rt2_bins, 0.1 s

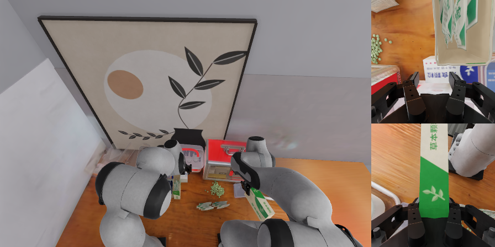R 221 -339 200, -44 -5 -90, -26 96 7, 39. L 401 27 96, -5 -18 -98, 18 97 -19, 56. Camera -76 32 1139, 65 -3 -76, -6 -100 -1

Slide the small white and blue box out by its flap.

0 125 115 123 139 121 103 138 128 128 127 128 128 128 87
